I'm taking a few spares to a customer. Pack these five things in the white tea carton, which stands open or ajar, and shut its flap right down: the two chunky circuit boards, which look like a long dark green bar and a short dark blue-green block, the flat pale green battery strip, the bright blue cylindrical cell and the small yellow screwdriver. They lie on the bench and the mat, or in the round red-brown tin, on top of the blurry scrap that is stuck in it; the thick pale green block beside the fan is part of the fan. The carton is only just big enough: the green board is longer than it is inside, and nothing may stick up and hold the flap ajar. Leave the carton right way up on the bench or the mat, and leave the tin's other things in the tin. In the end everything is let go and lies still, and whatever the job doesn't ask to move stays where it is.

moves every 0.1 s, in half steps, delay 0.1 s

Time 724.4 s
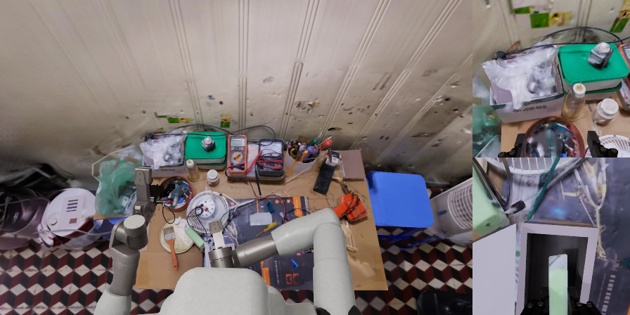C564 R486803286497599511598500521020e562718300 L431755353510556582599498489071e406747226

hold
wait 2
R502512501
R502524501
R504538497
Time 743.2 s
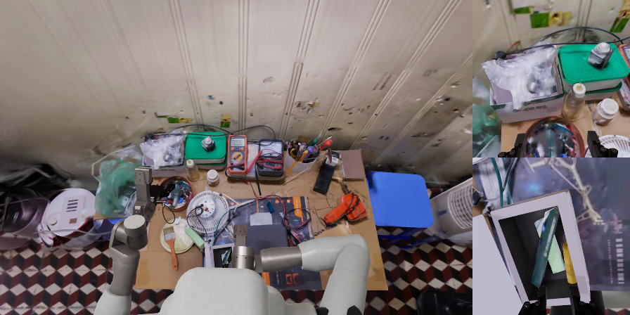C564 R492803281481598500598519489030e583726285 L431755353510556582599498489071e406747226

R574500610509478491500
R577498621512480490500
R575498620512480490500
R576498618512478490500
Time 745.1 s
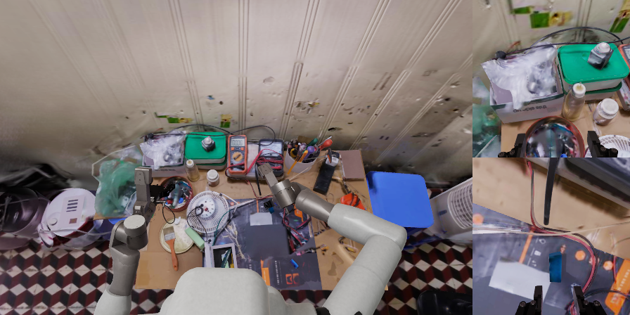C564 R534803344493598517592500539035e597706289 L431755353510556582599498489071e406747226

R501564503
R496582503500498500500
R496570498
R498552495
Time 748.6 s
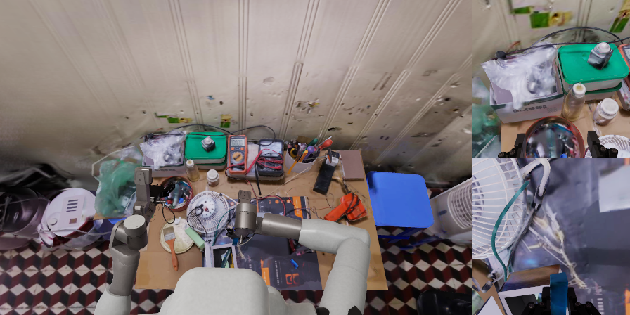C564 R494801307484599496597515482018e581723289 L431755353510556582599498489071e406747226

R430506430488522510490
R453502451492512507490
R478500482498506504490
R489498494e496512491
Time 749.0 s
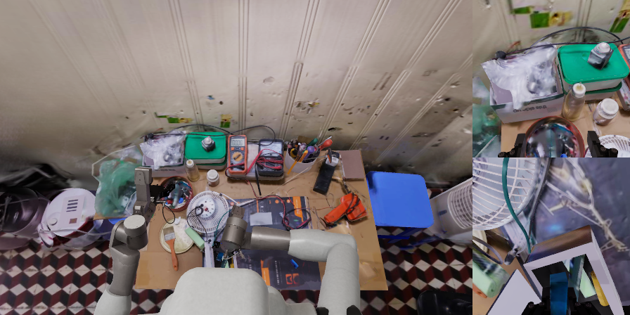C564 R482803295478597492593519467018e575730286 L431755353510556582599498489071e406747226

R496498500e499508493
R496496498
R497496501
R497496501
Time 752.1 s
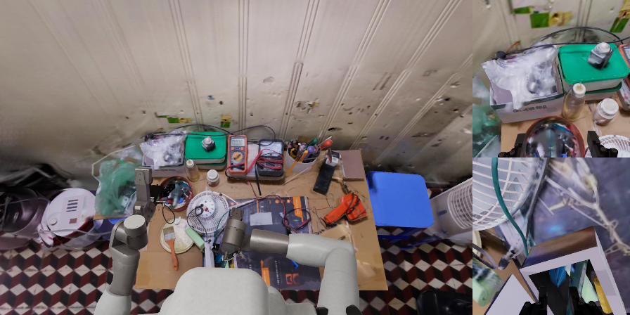C564 R482806294477597492593519469025e575733282 L431755353510556582599498489071e406747226

R573486493509482496509
R600498489516468490506
R604498486522456491500
R617498482523454490500
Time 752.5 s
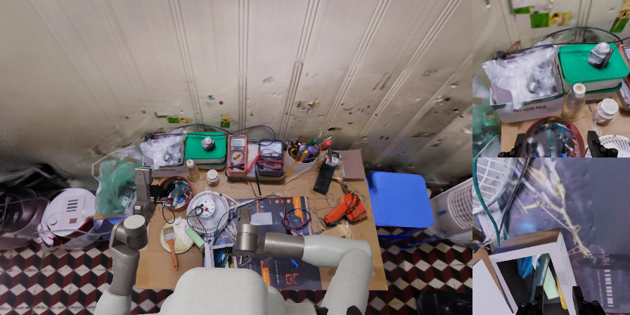C564 R497803292482598497598518489033e587727280 L431755353510556582599498489071e406747226

R632500480523456490500
R635498478522458491500
R637498474522458491500
R637498474522456496500
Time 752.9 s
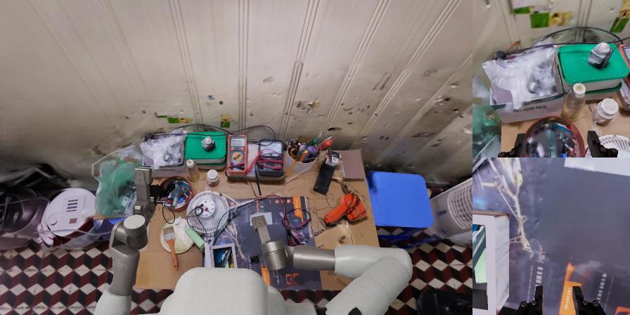C564 R519803290486599508597512520033e604716273 L431755353510556582599498489071e406747226

R638500472523456499500
R639502470521462498500
R635502466519464498500
R600502475514476498500
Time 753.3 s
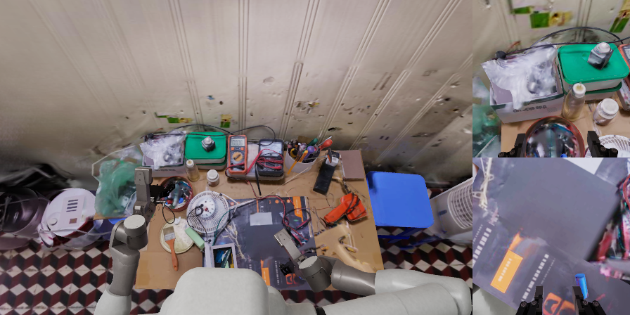C564 R544803286481596522585505553033e621694254 L431755353510556582599498489071e406747226

R574504482507486495500
R533500492504492497500
R515500497
hold
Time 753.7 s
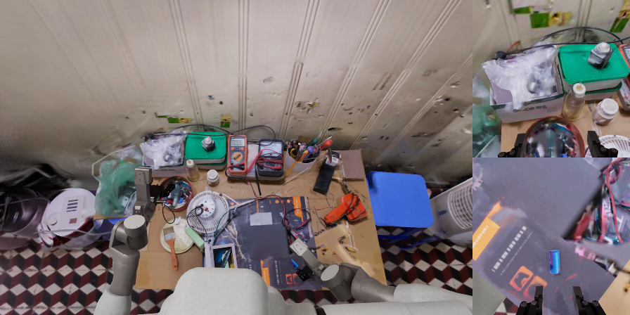C564 R559803283479594526577500564033e623682244 L431755353510556582599498489071e406747226

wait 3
R495518504499496502500
R490536511499494502500
R487560516500494500500
R484576519500494500500
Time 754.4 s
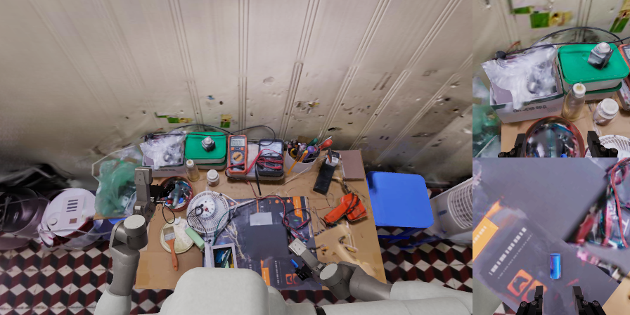C564 R559806284477594525575500566033e623684245 L431755353510556582599498489071e406747226

R486566513
R492546507
R496524503
R497512501
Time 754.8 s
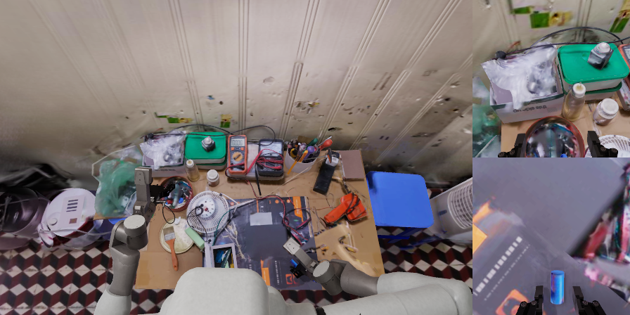C564 R556819287477594525573500568033e621695253 L431755353510556582599498489071e406747226

R499504502500500500476
R500502500500500500476
R500502500500500500485
R500502500500500500495
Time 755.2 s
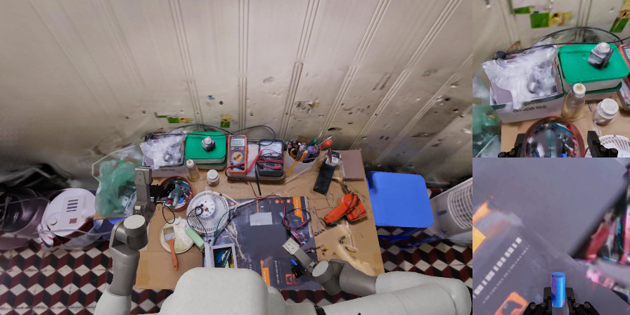C564 R556820287477594525573500568015e620696254 L431755353510556582599498489071e406747226

R500502500500500500495
R500502500500500500495
R500484500500500500504
R500466500
R484454505500504500500
R468450510497508501500
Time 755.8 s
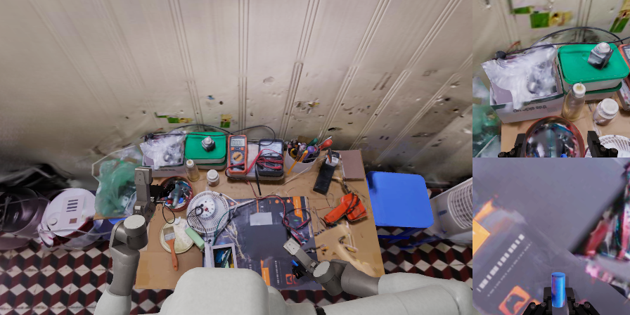C564 R556816286477594524574500567015e621694253 L431755353510556582599498489071e406747226

R429450515492516503500
R401452521488524501500
R370450521487524504500
R365452518485526503500
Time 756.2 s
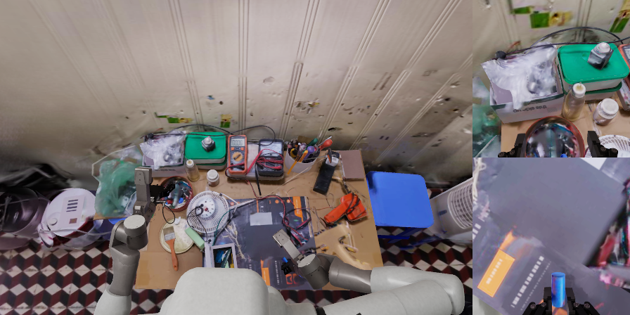C564 R543808288482597519584505555015e618699258 L431755353510556582599498489071e406747226

R362460505485526503500
R357468494486526506500e415604555
R362484476485530508500e408604538
R365496460481532510500
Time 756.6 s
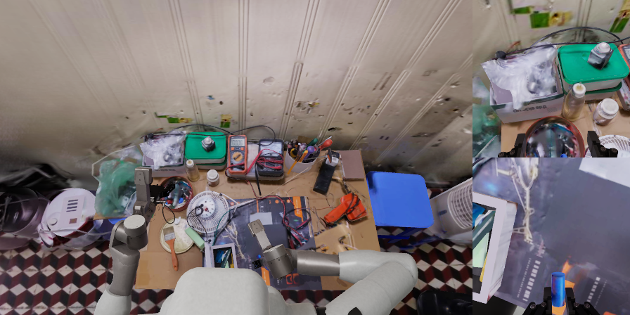C564 R517801287485598511593511534015e604717271 L431755353510556582599498489071e406747226

R374504451482530509500
R384508454483528507500
R416508459486518506500
R446504474493512505500e455512522
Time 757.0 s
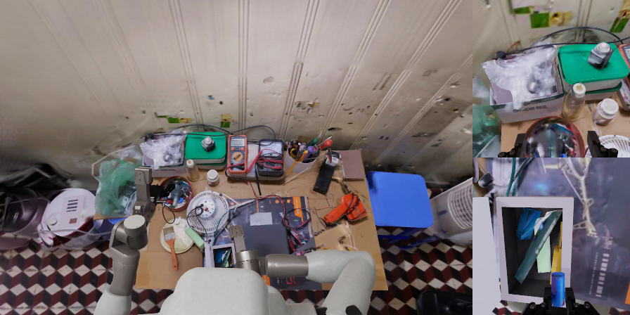C564 R494802279481598503598518512015e586733275 L431755353510556582599498489071e406747226

R476502490497506501500e479496523
R494500503
R500498504
hold
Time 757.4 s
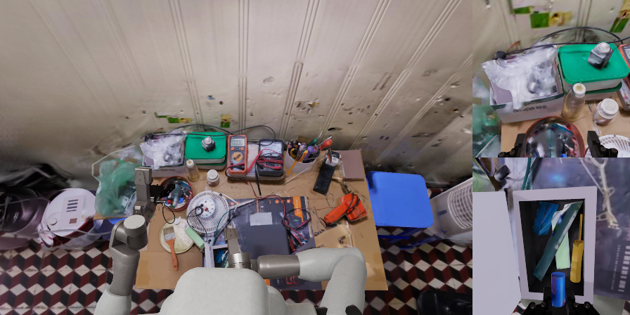C564 R489803276480598502598520508015e581734277 L431755353510556582599498489071e406747226

hold
R500518500
R500536500
R502546496
R502546496e496494512
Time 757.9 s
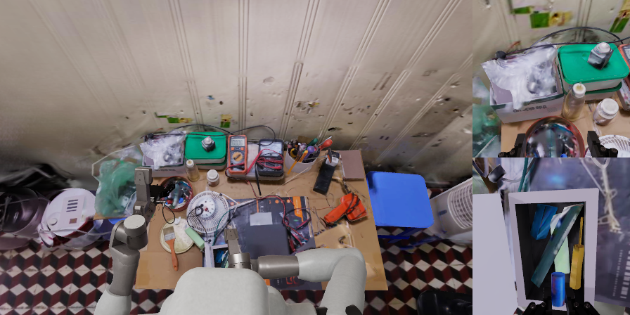C564 R489807277480598502598520508015e581734277 L431755353510556582599498489071e406747226

R502530496e496488521
R503512506
R498504504500500500514
R499504502499500502507
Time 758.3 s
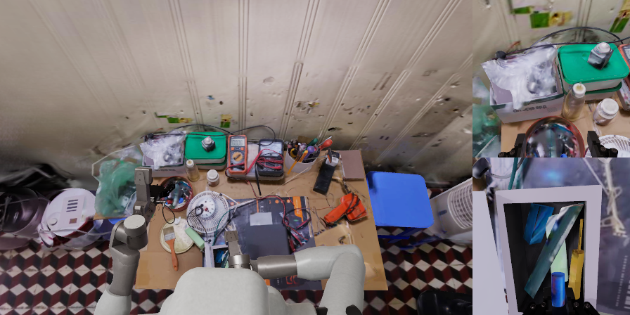C564 R489812276481598501598519508015e580734279 L431755353510556582599498489071e406747226

Re500490513
Re500490513
R503500504
hold
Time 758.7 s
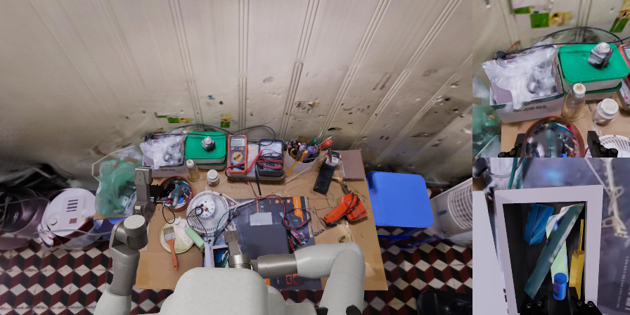C564 R489813276480598501598520508022e580732280 L431755353510556582599498489071e406747226

hold
hold
hold
hold
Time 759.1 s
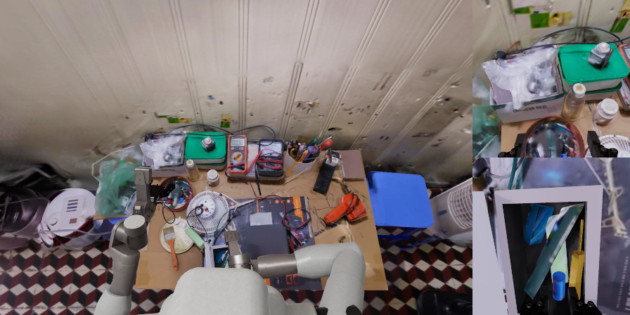C564 R489813276480598501598520508022e580732280 L431755353510556582599498489071e406747226

hold
hold
R500480500
R500462500
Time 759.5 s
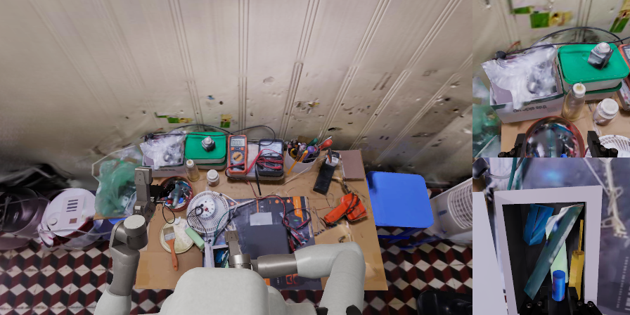C564 R489812276480598501598520508022e580732281 L431755353510556582599498489071e406747226

R488430510
R479408519500498504500e494466542
R458388533498496512486e489456553
R452380545500494513486
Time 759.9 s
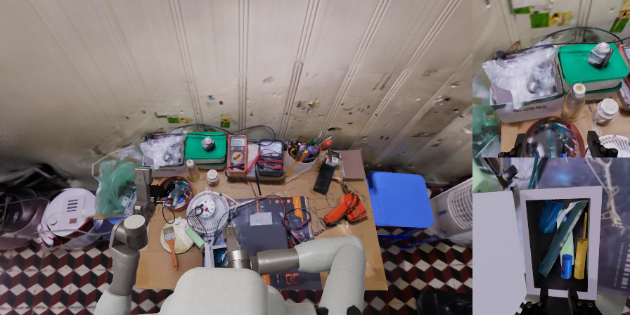C564 R487798277478598499597522508019e579728285 L431755353510556582599498489071e406747226

R438398542503494513492
R425422531501494512500
R409458519498494508500e425484540
R396482518501496507500
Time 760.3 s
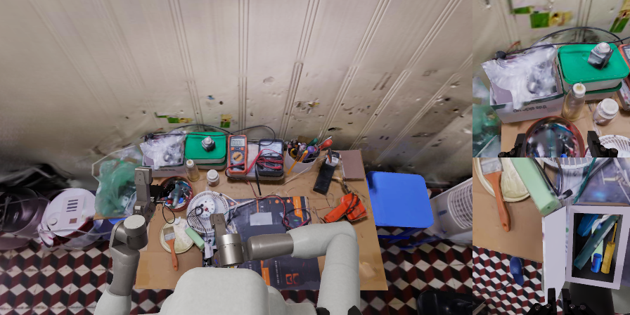C564 R476781282471596496595529511006e574723293 L431755353510556582599498489071e406747226

R417510509
R445530503498498504500
R482550500
R507560499
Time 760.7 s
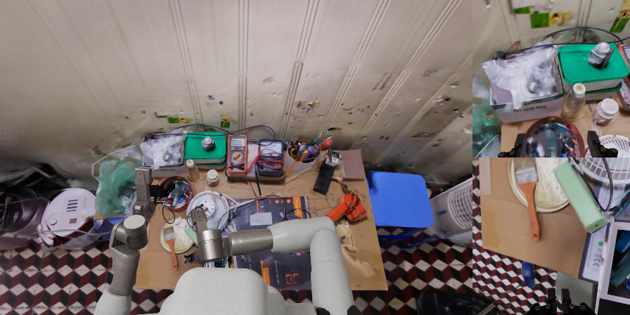C564 R459783285467594496593533513006e560724296 L431755353510556582599498489071e406747226

R536540500500500496500
R554516505
R565504509500500496500
R577506513499500493500
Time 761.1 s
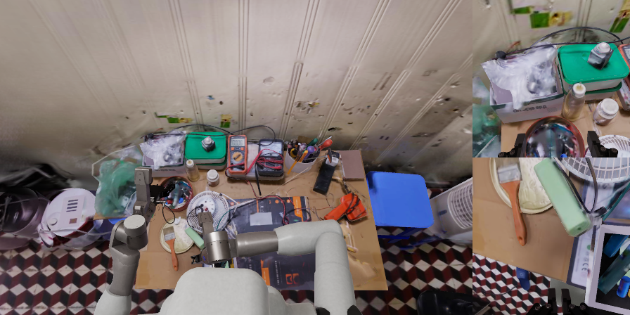C564 R464789285468595496594532513006e565725295 L431755353510556582599498489071e406747226

R584518512501500489500
R584528512501500489500
R576546510502500488500
R569560511502500488500
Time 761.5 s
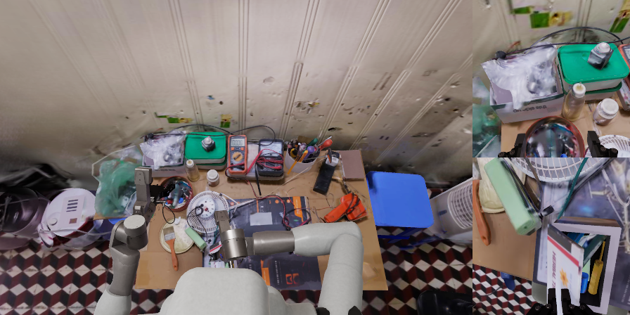C564 R482793288474597497596526513006e577722292 L431755353510556582599498489071e406747226

R550566503501500489500
R538568501501500489500
R520548497499500493500
R511532497498500495500
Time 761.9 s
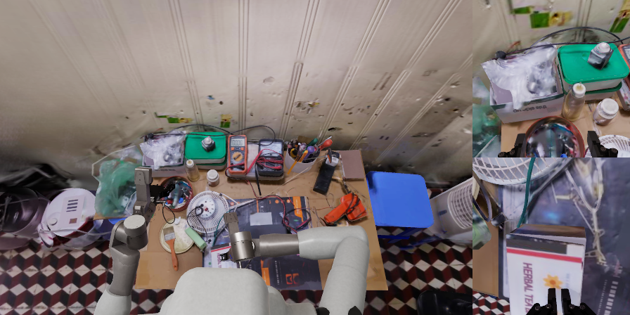C564 R491805290481598498597519514006e581722290 L431755353510556582599498489071e406747226

R503518499
R501514498
R499508497e495496506
R499504497e496494507
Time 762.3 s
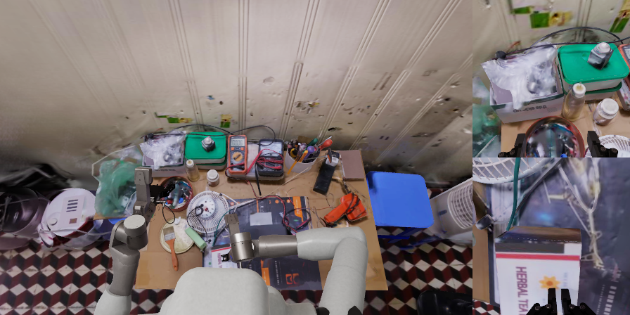C564 R492809290483598498598518514006e580723289 L431755353510556582599498489071e406747226

hold
hold
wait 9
R501488498
R501474498
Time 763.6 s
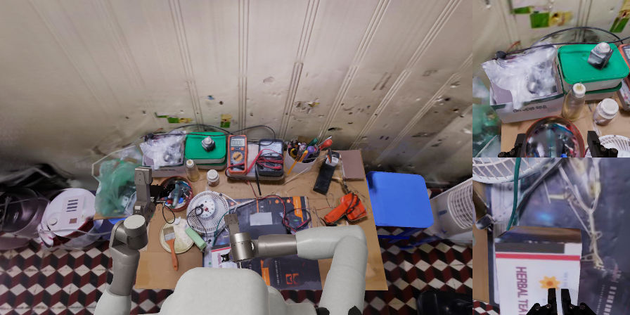C564 R492808289483598498598517514006e581722290 L431755353510556582599498489071e406747226

R519450498499500506540
R533434501498500512540
R558428501497500519540
R568426499499500524533
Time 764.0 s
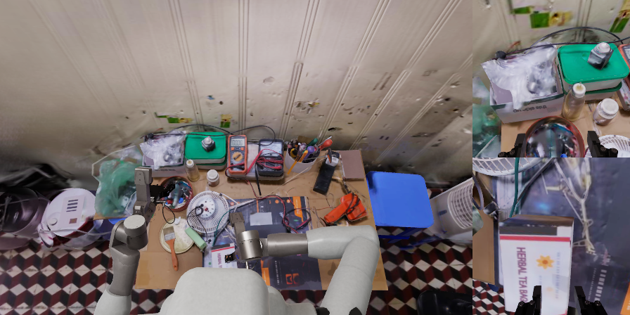C564 R496799288477597496596524514043e589717288 L431755353510556582599498489071e406747226

R561448500499502515521
R542466501500502509509
R517482502
R507494504
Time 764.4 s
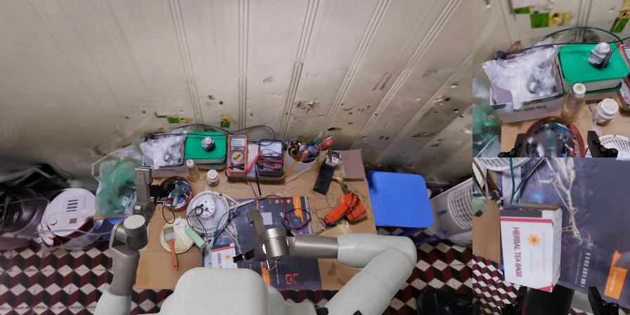C564 R506790287466594495593534513070e604708280 L431755353510556582599498489071e406747226

R499496502
R499496502
R499496502
R499498502
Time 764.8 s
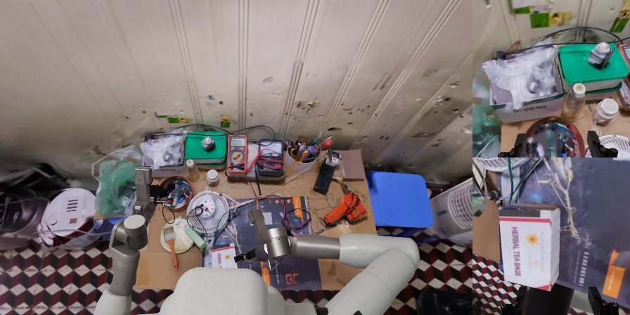C564 R506789287466594495593534513070e605707279 L431755353510556582599498489071e406747226

R499498502
hold
hold
hold
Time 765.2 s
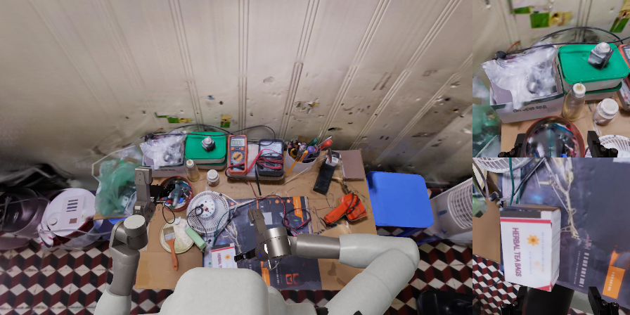C564 R506789288466594495593534513070e605707279 L431755353510556582599498489071e406747226

hold
hold
hold
hold
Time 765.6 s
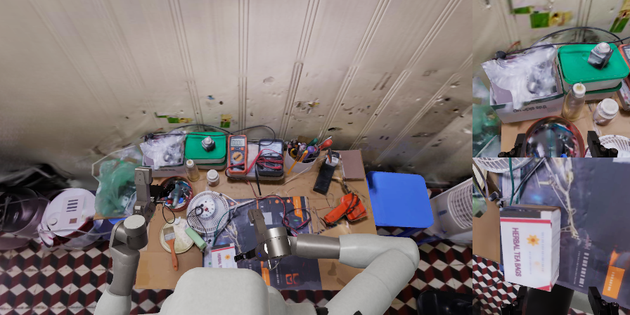C564 R506789288466594495593534513070e605707279 L431755353510556582599498489071e406747226

done
